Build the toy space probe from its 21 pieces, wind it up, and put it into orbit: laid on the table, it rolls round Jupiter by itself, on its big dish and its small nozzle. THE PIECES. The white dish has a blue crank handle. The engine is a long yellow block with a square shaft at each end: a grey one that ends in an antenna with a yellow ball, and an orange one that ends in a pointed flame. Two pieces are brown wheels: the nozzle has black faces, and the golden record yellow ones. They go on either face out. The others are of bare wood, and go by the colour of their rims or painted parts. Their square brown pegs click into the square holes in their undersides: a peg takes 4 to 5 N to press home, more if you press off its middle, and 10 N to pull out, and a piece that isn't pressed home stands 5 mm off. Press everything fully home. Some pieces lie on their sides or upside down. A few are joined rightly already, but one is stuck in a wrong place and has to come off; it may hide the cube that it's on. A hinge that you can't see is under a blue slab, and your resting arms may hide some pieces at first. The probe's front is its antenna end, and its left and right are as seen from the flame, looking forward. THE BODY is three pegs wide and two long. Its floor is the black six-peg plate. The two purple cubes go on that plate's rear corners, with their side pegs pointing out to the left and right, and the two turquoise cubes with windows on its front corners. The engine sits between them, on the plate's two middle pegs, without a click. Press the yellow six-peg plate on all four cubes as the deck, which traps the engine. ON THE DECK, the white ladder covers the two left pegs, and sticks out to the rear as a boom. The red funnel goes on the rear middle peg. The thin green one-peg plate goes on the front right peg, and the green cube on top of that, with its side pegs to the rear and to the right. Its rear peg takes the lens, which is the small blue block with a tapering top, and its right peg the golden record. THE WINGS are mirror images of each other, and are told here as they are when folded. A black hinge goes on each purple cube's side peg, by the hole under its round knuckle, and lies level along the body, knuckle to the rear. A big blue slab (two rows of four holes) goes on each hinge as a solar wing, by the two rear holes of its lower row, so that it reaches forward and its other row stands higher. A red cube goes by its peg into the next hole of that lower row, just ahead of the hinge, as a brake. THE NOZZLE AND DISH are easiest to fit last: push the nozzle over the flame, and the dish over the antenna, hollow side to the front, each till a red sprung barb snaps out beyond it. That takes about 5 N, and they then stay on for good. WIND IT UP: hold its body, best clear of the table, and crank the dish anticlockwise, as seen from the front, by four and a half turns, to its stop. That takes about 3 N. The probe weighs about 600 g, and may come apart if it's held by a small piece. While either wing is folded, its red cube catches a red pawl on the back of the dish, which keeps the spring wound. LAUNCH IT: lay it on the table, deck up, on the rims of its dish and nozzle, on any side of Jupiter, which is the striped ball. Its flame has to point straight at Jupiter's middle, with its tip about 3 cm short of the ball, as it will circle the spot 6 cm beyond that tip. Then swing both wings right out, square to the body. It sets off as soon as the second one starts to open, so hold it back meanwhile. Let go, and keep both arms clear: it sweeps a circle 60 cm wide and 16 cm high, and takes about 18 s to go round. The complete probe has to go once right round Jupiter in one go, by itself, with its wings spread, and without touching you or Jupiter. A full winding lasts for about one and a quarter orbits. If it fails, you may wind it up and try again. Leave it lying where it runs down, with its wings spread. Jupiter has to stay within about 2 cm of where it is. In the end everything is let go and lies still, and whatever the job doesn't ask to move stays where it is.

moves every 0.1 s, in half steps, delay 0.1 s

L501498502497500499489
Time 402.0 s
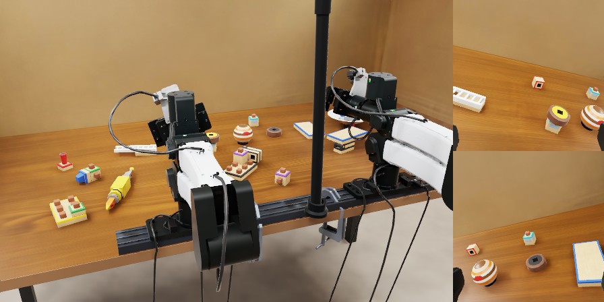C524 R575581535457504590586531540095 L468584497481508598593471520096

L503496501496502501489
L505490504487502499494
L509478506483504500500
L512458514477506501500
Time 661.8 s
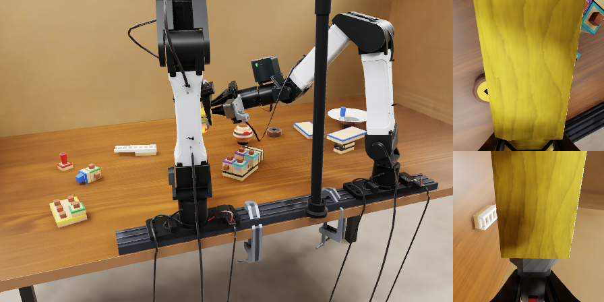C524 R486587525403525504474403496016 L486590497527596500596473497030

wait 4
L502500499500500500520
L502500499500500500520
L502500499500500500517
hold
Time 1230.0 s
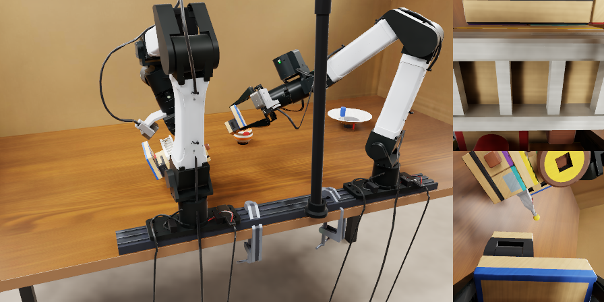C524 R506588507409541491459416536064 L478597486535594505472505596063

R488510436534460511490
R490512439532464512490
R490512446528468510490
R495514457521476505490
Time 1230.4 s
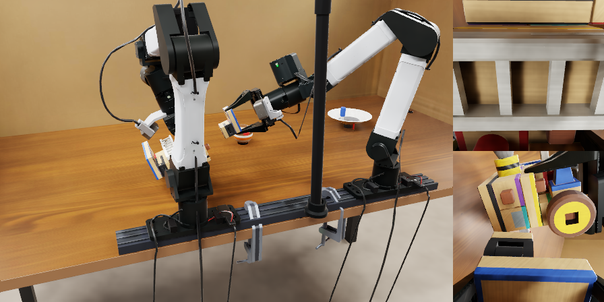C524 R503587499409537481460410515064 L478597486535594505472505596063

R495514467516480506490
R494512473513484505490
R493516476509486503490
R494514477506488501490
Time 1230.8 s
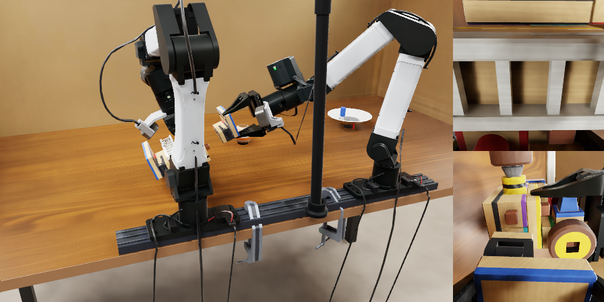C524 R501588493410536475463407501064 L478597486535594505472505596063

R495514482504490499490
R492512484503492501490
R491508487503494501490
R490506490
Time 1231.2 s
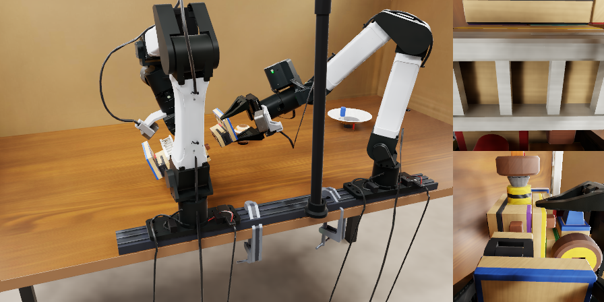C524 R500590491411536473463407497064 L478597486535594505472505596063

R493504493
R493502497
R494498502
R494498502
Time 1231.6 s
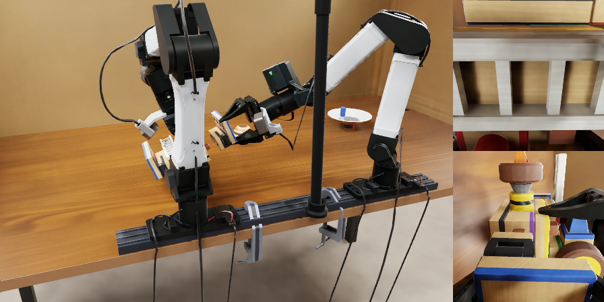C524 R500591489411536471463407497064 L478597486535594505472505596063

R494498502
R494498502
R494498502
R494496502
R497496502
R495496503
R495496503
R495494503
R497494502
R495494503
R497494502
R495494503
R495494503
R495494503
R497494502
R497494502
R497494502
R495494503
R497494502
R497494502
R497494502
R497494502
R497494502
R495494503
R497494502
R497496502
R497496502
R497496502
R497496502 L504500499
R497496502 L510500500499500498490
R497496502 L514498500
R497496502 L520498501498500497490
